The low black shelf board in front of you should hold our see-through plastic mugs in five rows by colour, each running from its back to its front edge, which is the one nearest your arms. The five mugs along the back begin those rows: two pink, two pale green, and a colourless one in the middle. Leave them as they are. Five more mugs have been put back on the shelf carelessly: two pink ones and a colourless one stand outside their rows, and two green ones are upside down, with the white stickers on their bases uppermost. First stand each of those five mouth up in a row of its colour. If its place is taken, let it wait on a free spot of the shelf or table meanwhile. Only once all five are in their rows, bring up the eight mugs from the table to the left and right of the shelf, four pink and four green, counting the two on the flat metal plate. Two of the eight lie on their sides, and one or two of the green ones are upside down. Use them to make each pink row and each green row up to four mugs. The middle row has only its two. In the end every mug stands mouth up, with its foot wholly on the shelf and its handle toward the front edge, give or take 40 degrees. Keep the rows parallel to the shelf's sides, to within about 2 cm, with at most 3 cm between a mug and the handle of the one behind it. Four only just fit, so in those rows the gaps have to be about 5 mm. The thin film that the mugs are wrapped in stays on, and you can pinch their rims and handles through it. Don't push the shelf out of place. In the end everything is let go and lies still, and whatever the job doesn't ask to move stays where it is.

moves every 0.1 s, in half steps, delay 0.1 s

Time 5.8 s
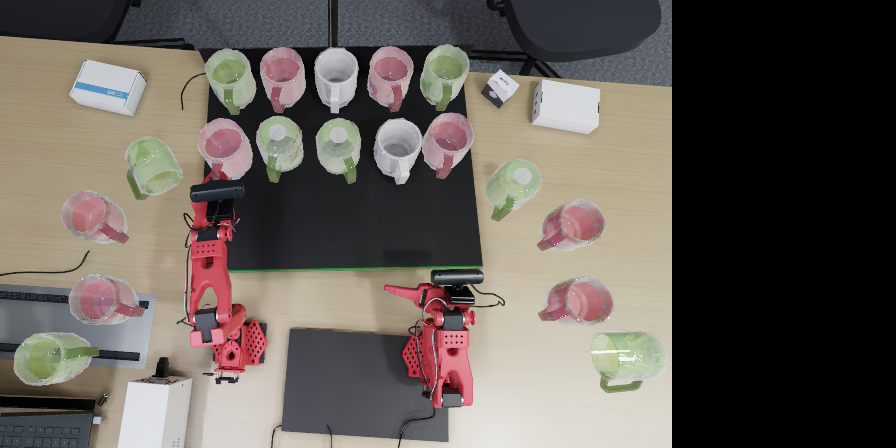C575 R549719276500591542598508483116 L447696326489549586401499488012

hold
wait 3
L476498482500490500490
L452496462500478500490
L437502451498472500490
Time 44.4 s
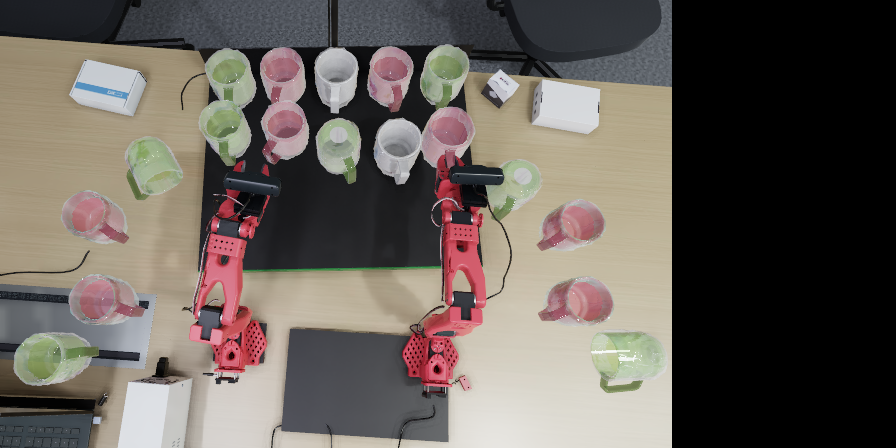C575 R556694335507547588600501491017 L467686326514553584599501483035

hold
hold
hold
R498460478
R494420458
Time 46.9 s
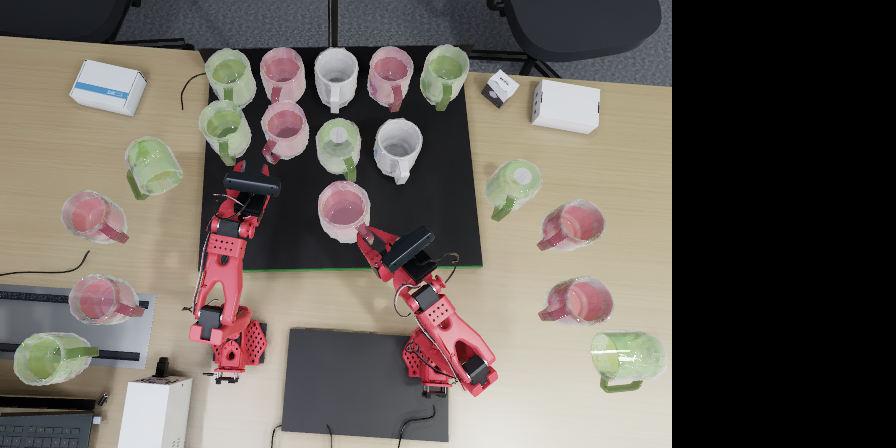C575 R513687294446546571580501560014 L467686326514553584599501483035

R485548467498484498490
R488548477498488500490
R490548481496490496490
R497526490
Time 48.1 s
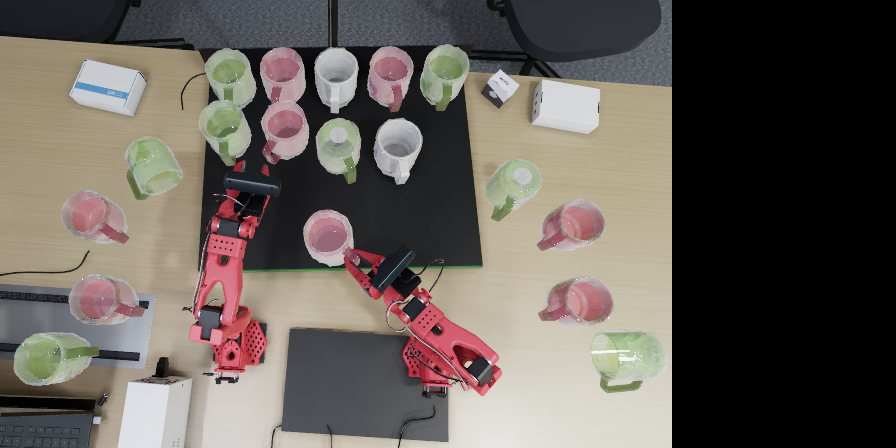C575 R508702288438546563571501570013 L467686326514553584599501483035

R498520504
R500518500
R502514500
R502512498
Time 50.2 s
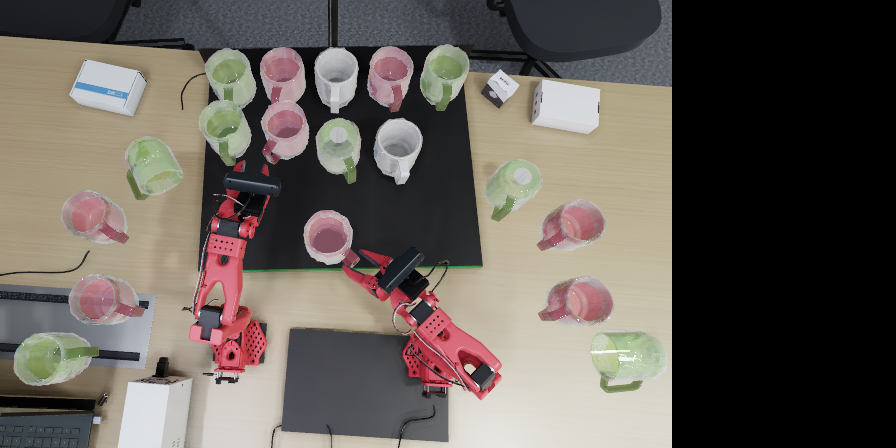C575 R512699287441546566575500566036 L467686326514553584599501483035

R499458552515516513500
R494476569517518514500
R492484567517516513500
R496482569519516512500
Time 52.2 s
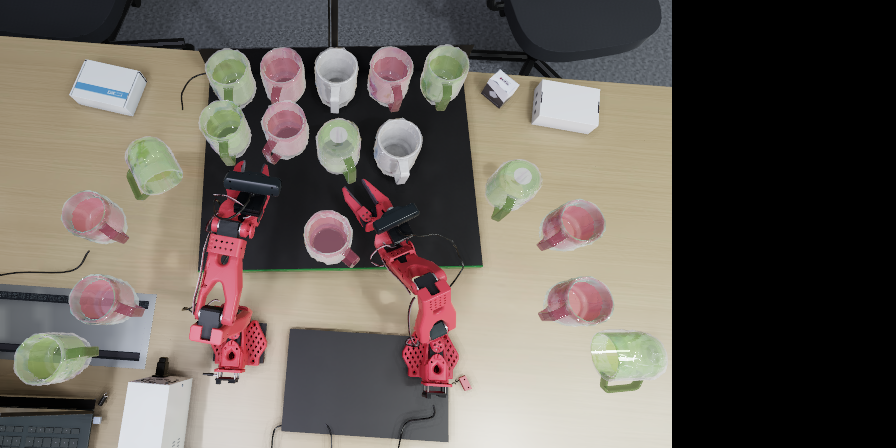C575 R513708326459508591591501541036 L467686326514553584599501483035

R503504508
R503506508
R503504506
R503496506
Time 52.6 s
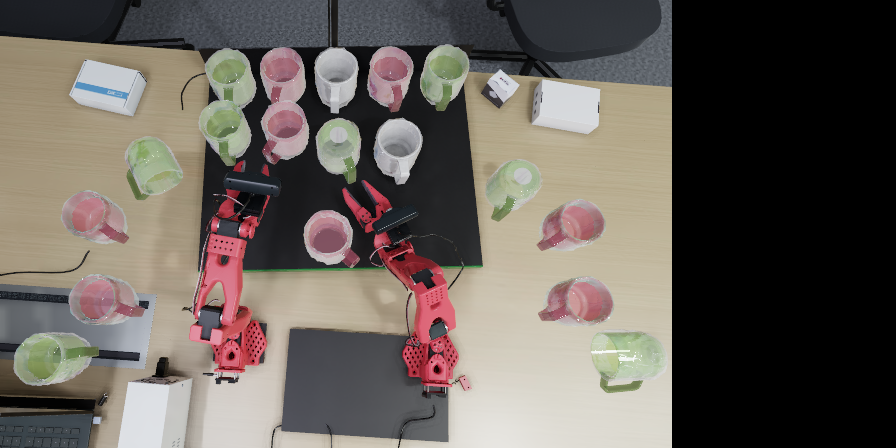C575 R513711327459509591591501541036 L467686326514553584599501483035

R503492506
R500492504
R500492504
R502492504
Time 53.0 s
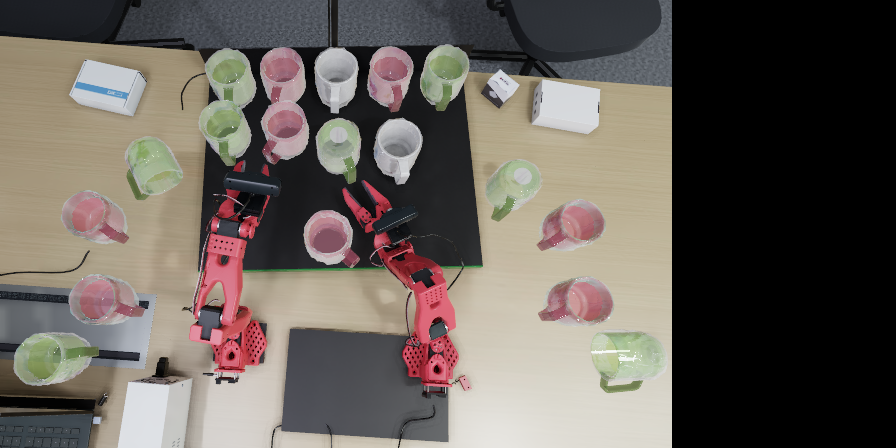C575 R513711327460508591591501541036 L467686326514553584599501483035

R502496504
hold
hold
hold
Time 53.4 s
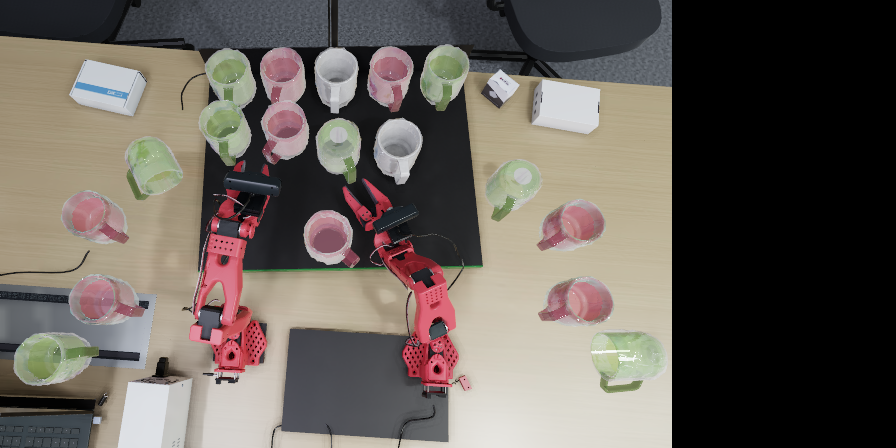C575 R514710327460506591592501540036 L467686326514553584599501483035

hold
R494508519
R487518535
R482518544
R480516546
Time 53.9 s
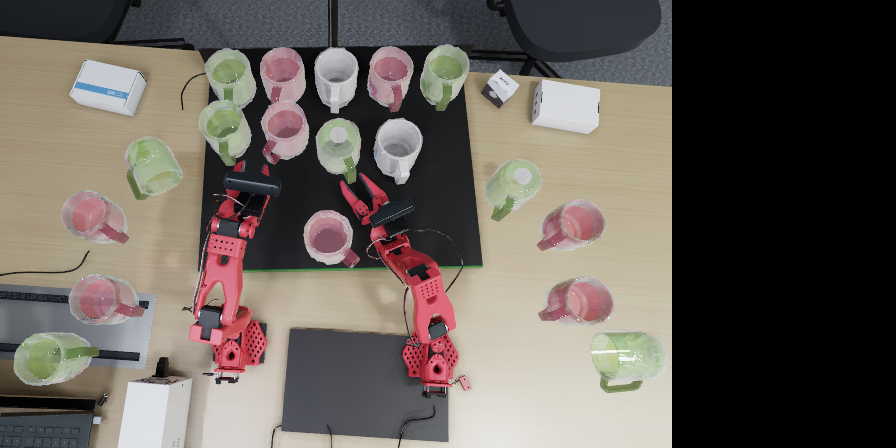C575 R512712332460505591592501540036 L467686326514553584599501483035

R488506527
R497498506
R487500493502496500464
R473500488502492500464
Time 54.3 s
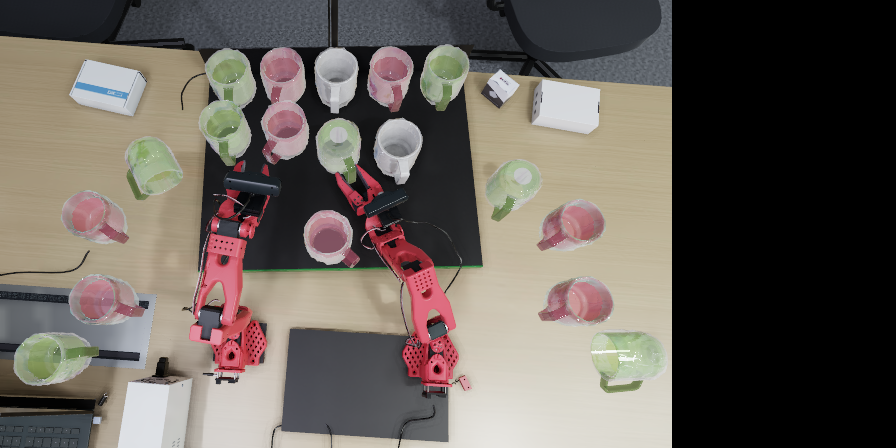C575 R510714336460505592592501540031 L467686326514553584599501483035

R479502490500494500476
R487502493500496500491
R491478493498496500491
R491452491498496500491
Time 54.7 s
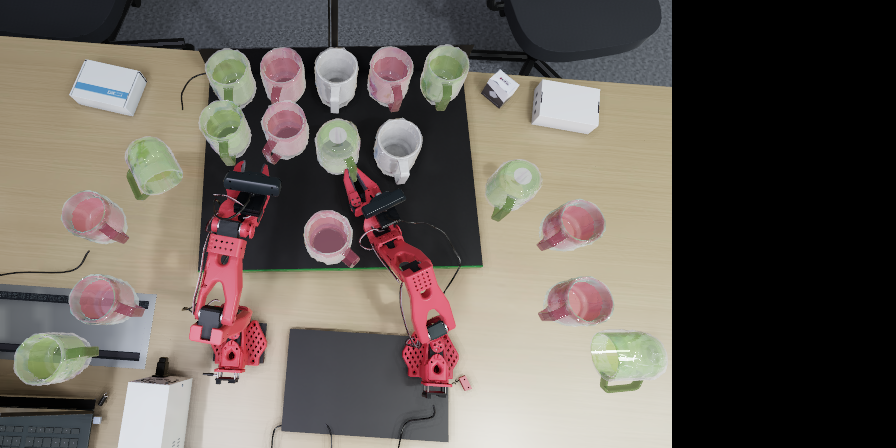C575 R508714336459505591591501542011 L467686326514553584599501483035

R493438489
R497434490
R495452494
R494480497
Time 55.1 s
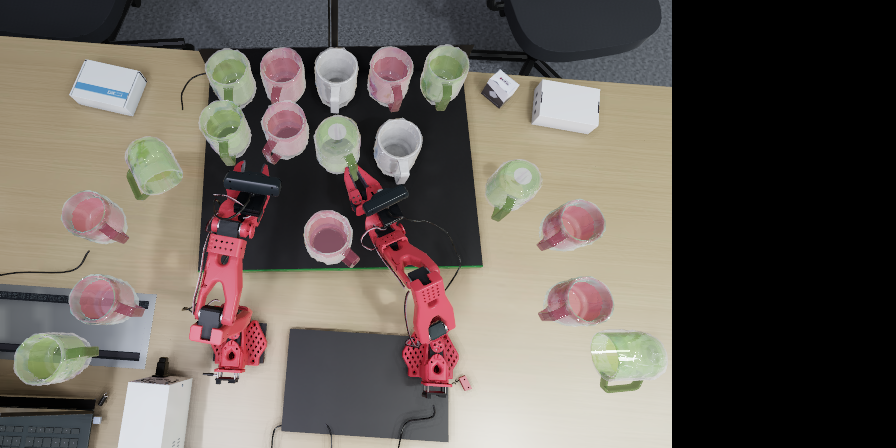C575 R508706334458509590591501542011 L467686326514553584599501483035

R496492498
R494490499
R494490497
R496488498
R496492498
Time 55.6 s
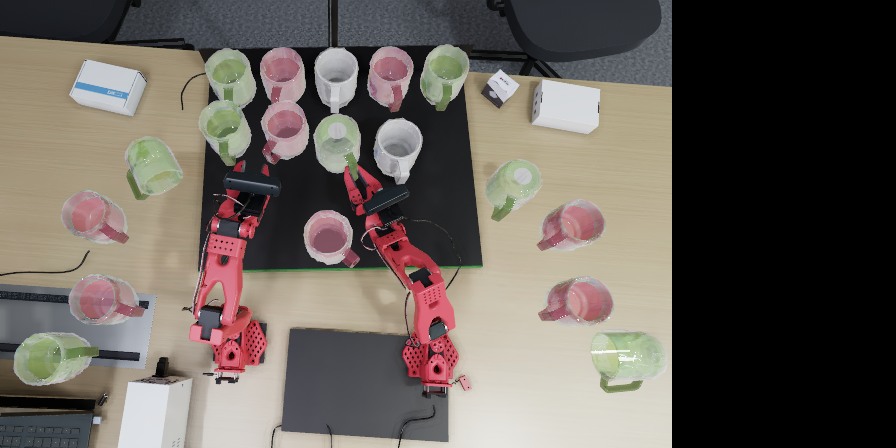C575 R508705334458509590591501542011 L467686326514553584599501483035

R496492500
R498496500
R498496500
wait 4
R513480507495506514491
R527464512491510529491
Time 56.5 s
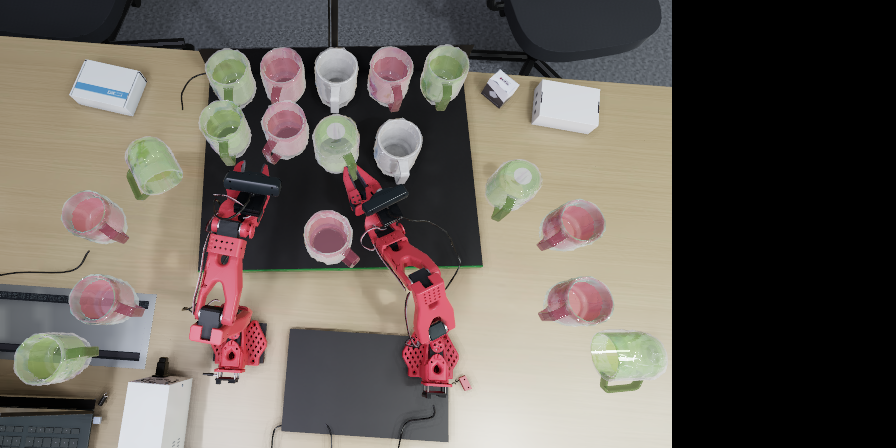C575 R508704334457509590590503543011 L467686326514553584599501483035

R531458513489512533491
R531466513485512533491
R527468510483510534491
R525462510487510535491
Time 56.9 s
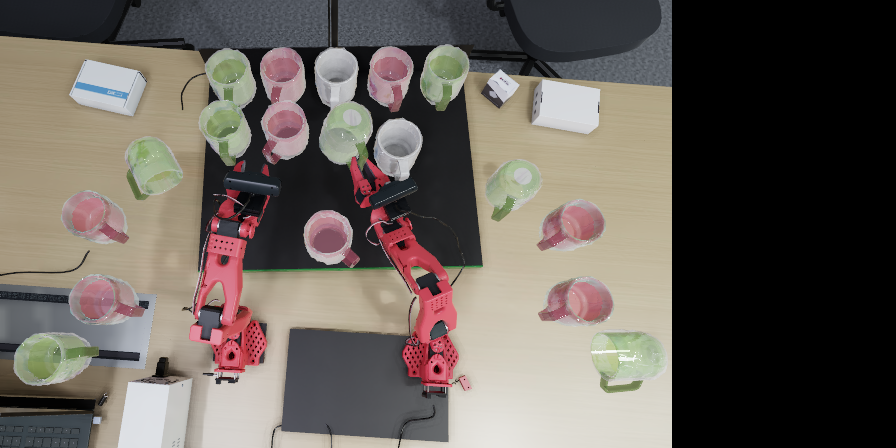C575 R512697335461507592590525536011 L467686326514553584599501483035

R529462513489510535491
R527462512489510535491
R529464509489510535490
R529466511491510535490
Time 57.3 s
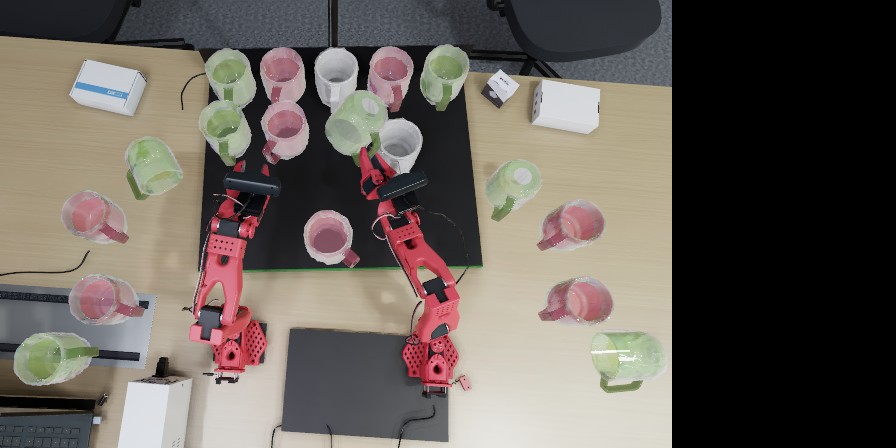C575 R516689337466507594580553526011 L467686326514553584599501483035

R529478511491510535490
R529486509489510535490
R529490507489510535490
R529492509491510537491
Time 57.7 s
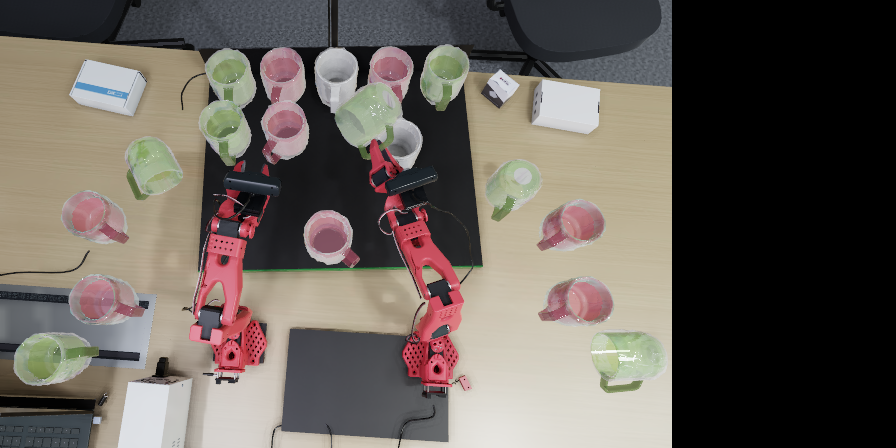C575 R521685339470506595565574516011 L467686326514553584599501483035

R529494509493510537490
R531496509493510537490
R531498507493510537490
R531500507491510535490
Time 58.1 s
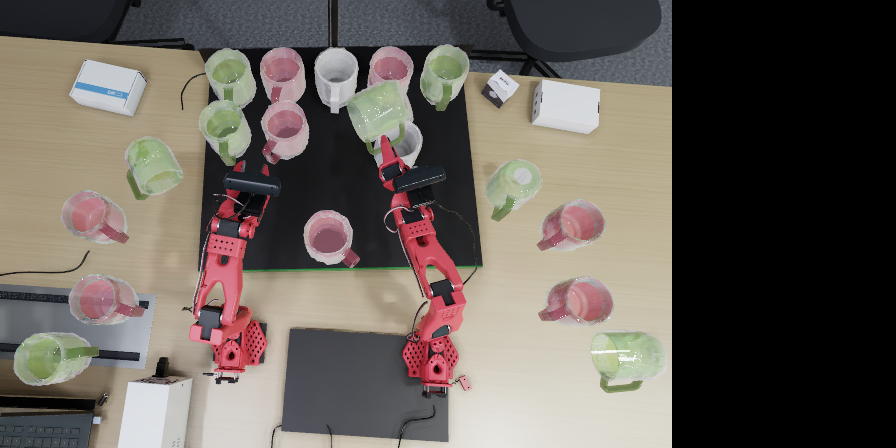C575 R525684340474504597543590508011 L467686326514553584599501483035

R529500507491508535490
R529500507493508537490
R531500505495508537490
R531502505493510537490
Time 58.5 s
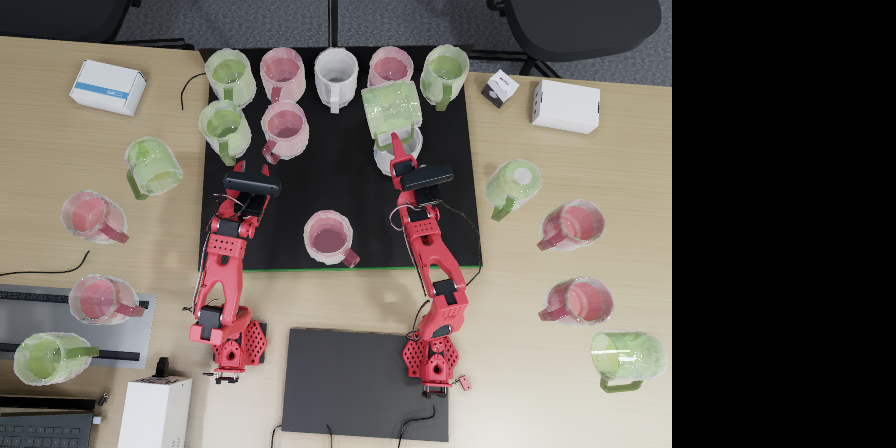C575 R530683341479503598518598501011 L467686326514553584599501483035

R531502505493508537490
R531506505493508537491
R531504505493508537490
R530504503495508537490
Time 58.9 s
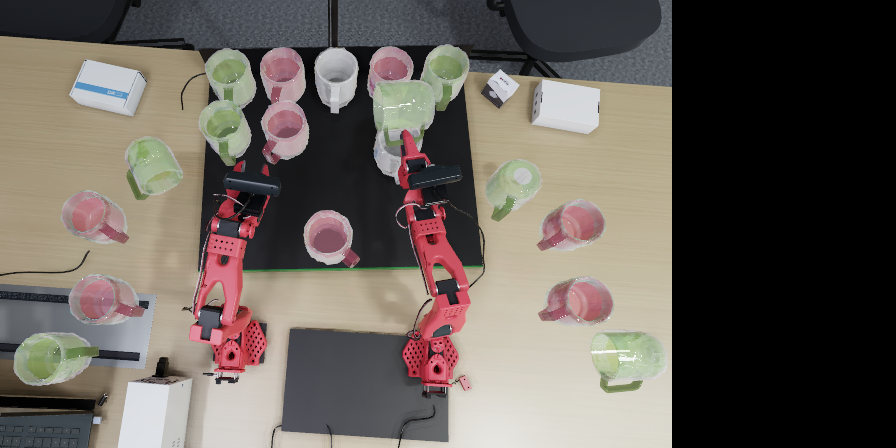C575 R535683342483502599490599497011 L467686326514553584599501483035

R530506503495508537490
R530506503495508537491
R530508503495508537490
R530508503495508537491
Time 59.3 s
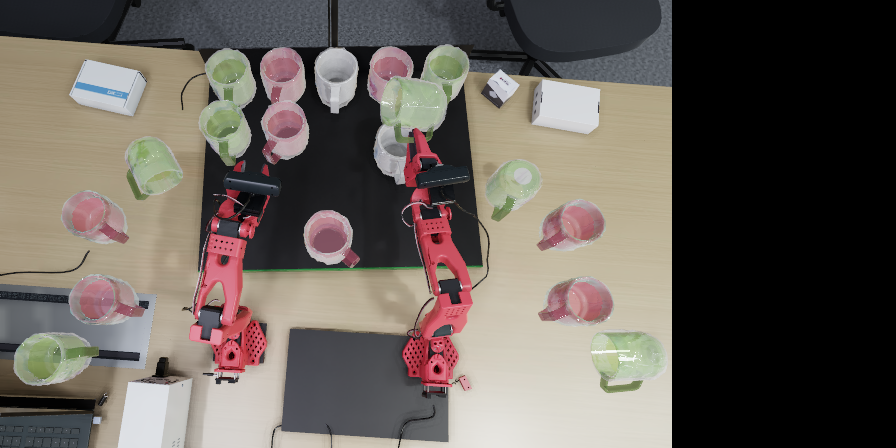C575 R539682343488500599463593495011 L467686326514553584599501483035

R532508503495508537490
R530510501495508537491
R532512501497508536491
R530512501497508538490
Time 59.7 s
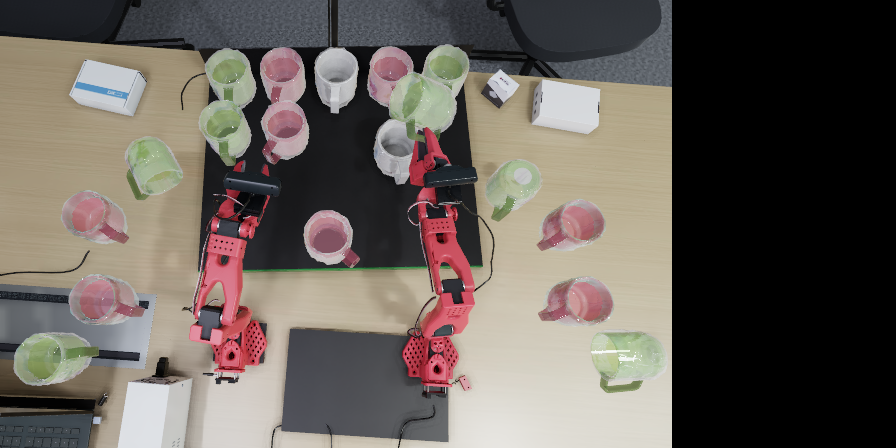C575 R544682343493499600439579496011 L467686326514553584599501483035

R530512501497508538491
R530516501497508536490
R530516499497508536490
R530518499497508536490
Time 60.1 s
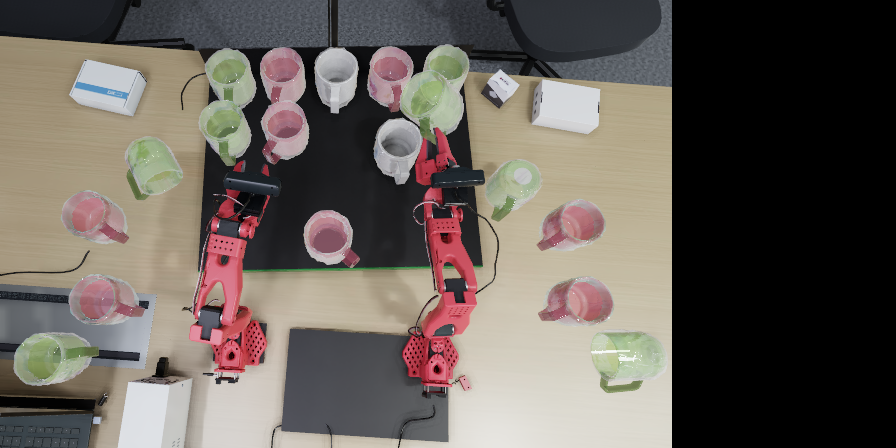C575 R549682343497497600419559499011 L467686326514553584599501483035

R530522499499508538490
R530526499499508538490
R530540499497508536490
R530548499499506536490
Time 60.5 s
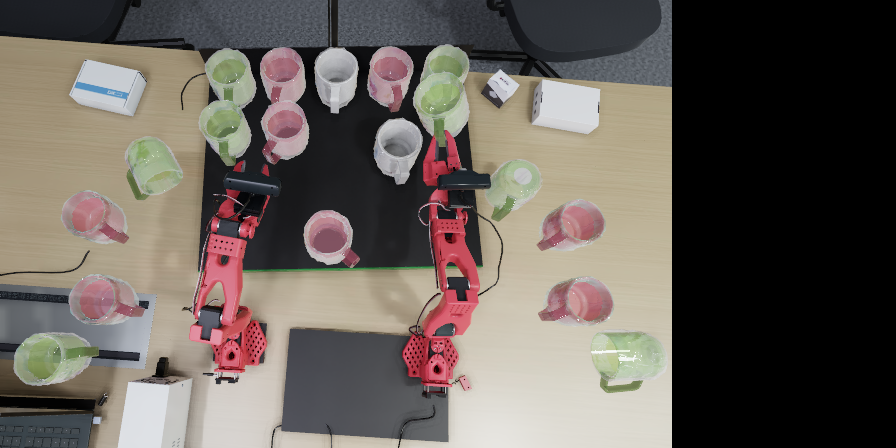C575 R553685343502496600406534503011 L467686326514553584599501483035

R530558497499508538490
R530566495499506538490
R524570500499506530490
R520564502498504520490
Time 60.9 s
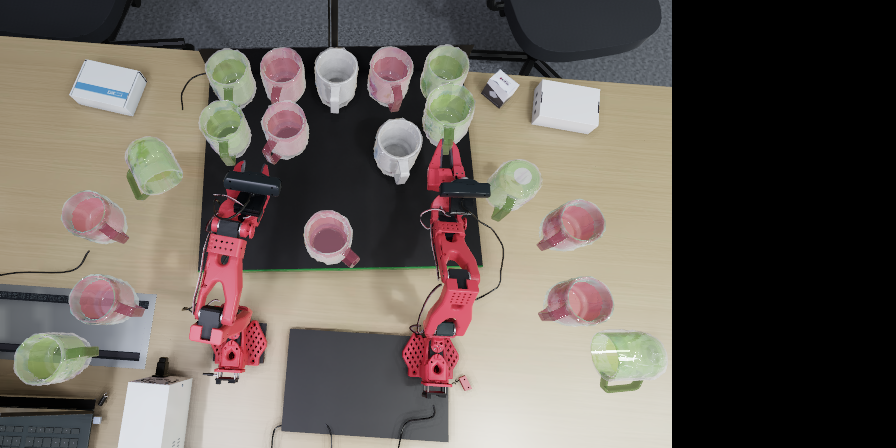C575 R558696343507496600401508507011 L467686326514553584599501483035

R516550503499504514490
R510534505503502508490
R509530507
R509526505
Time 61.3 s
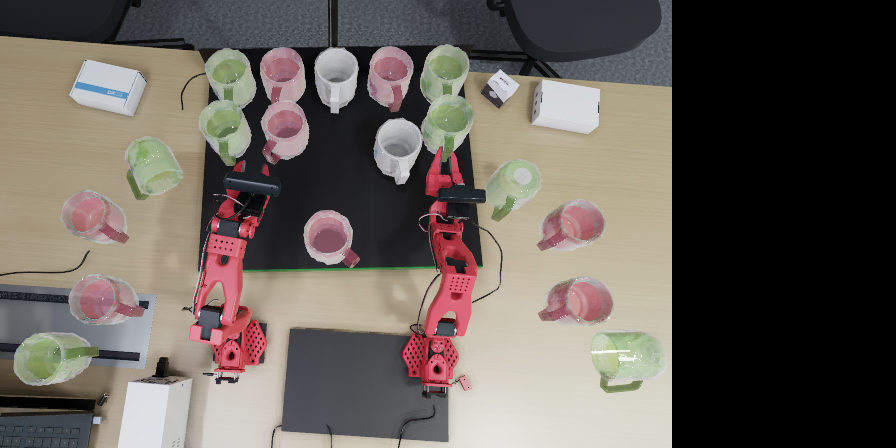C575 R559705344508497600400500508011 L467686326514553584599501483035

R508520503
R508514503
R508514503
R508514503
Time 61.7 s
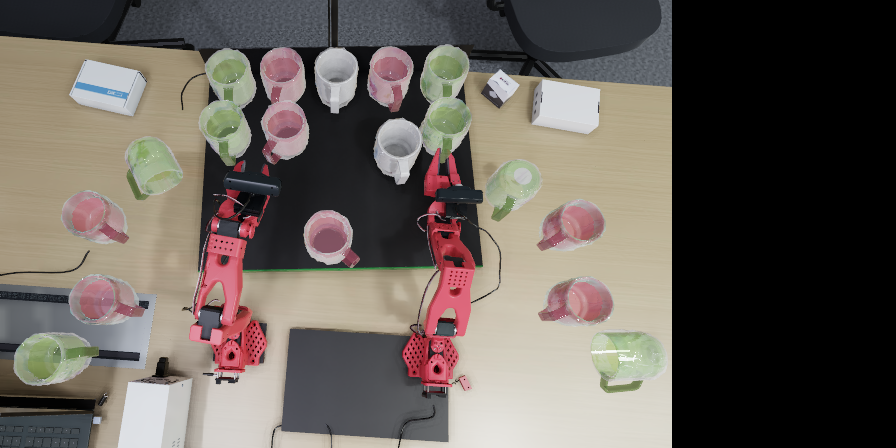C575 R560708345508497600400500508011 L467686326514553584599501483035

R508518503
R509518505
R508512503
R508510499
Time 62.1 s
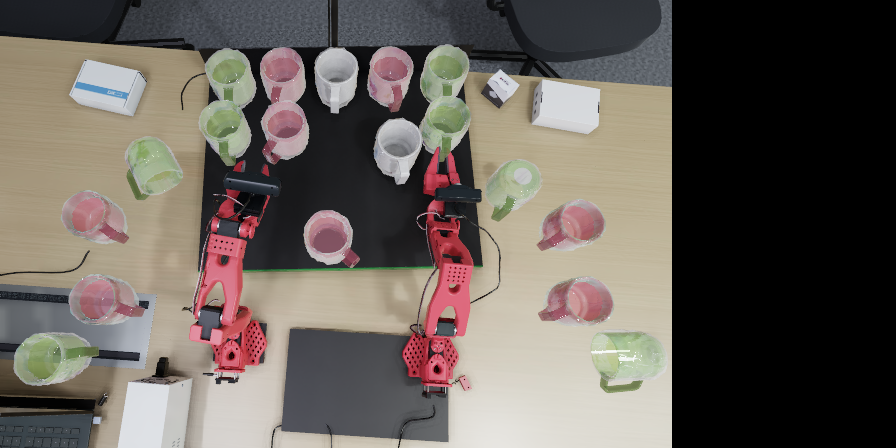C575 R560710346508495600400500508011 L467686326514553584599501483035

R508510497
R508510497
R506510497
R508512497
R506510497
R506506499
R504504500
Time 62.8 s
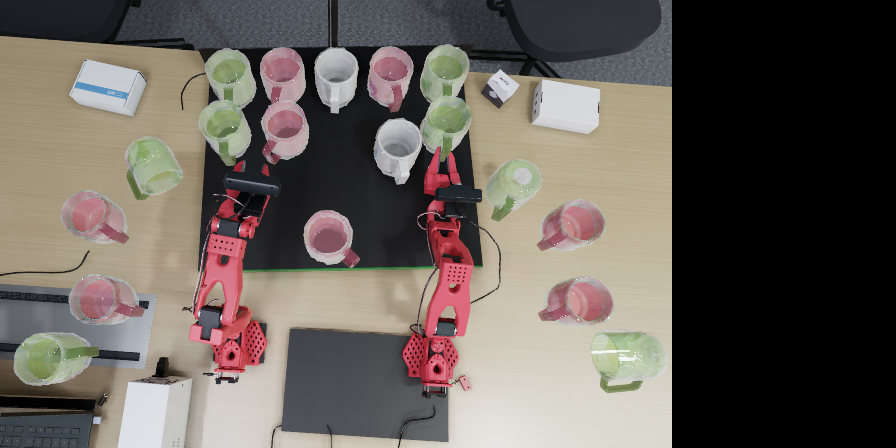C575 R560710346509495599400500509011 L467686326514553584599501483035

hold
R498504500
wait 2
R486500501500496500526
R470500503500492500526
R476502502498492500522
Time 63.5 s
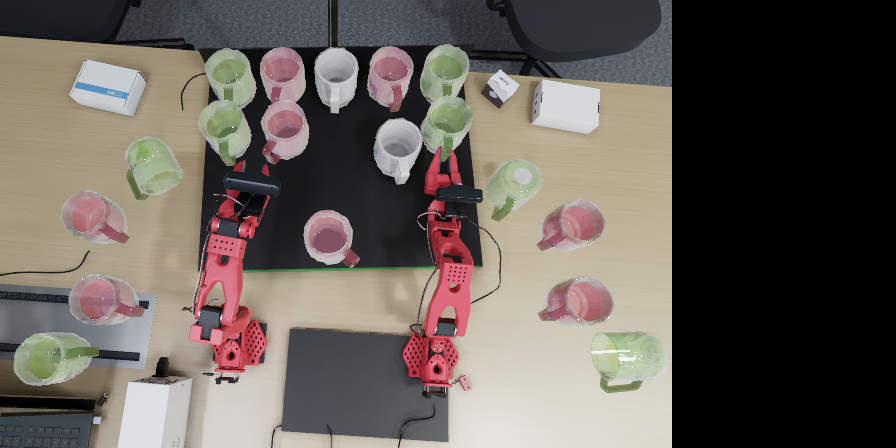C575 R560710346509495599400499509014 L467686326514553584599501483035

R484502499498496500506
R490480477
R490456457
R483450447494496501500
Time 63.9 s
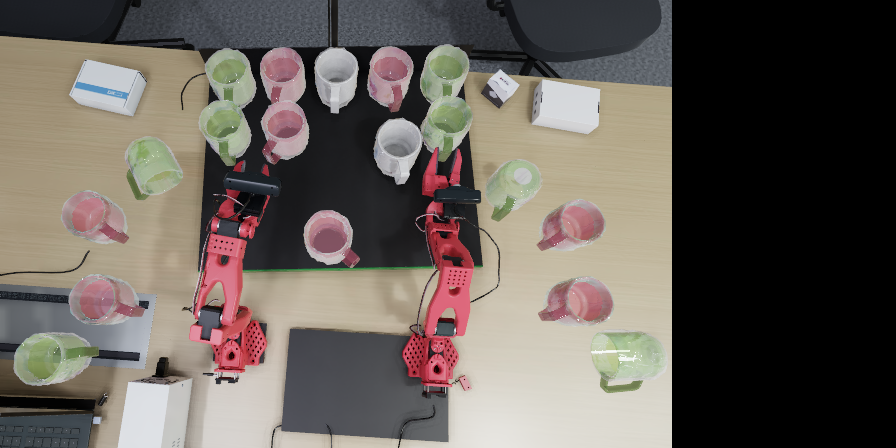C575 R558705344507494600400499507036 L467686326514553584599501483035

R477458446486494499500
R458468458476488500500
R445484469466482501500
R443488471464482499500
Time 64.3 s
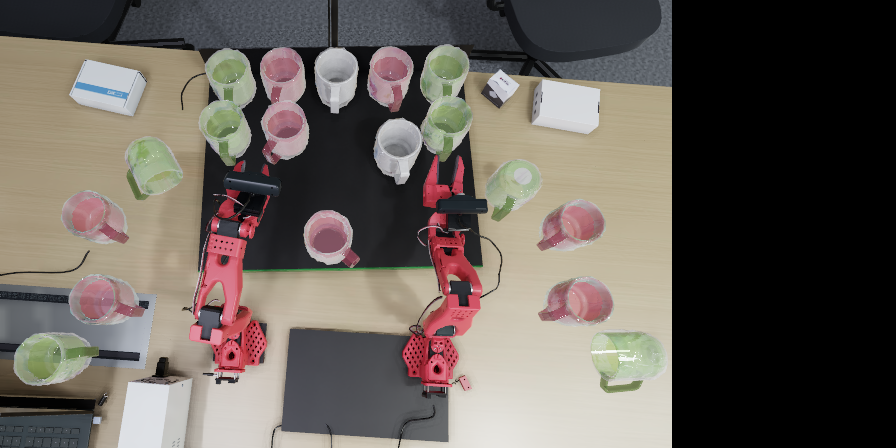C575 R555695335504499600400499504036 L467686326514553584599501483035

R447486473464482497500
R466494483478488498500
R468498483482488498500
R464498479478486498500
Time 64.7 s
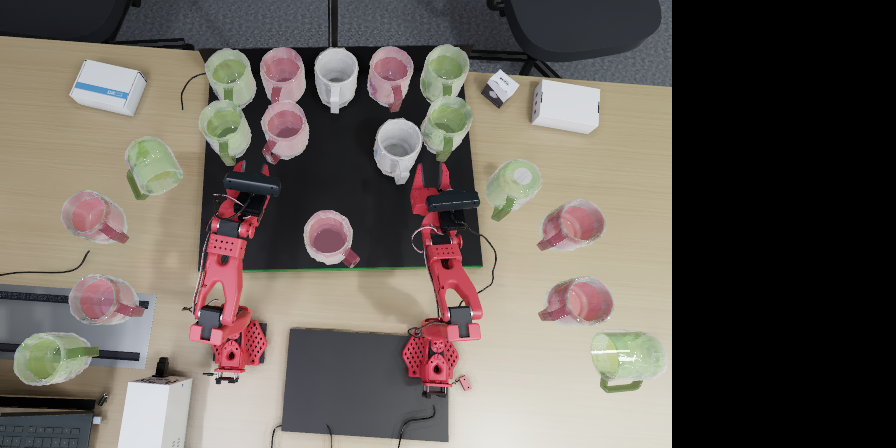C575 R545693330493524597400499493036 L467686326514553584599501483035

R462496481482486498500
R475506486486490497500
R479512488488492497500
R481514490490492497500
